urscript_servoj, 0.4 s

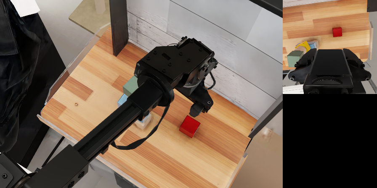R joints -9 5 10 1 76 -3, 308 -54 171, 2 0 -100, -14 -99 0, 52. Camera 79 -120 773, 31 19 -93, 54 -84 0
servoj([-0.1504, 0.0823, 0.1673, 0.0218, 1.3220, -0.0456])
rq_move(17)

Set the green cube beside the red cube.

servoj([0.1047, -0.0267, 0.2242, 0.0146, 1.3398, 0.2332])
rq_move(12)
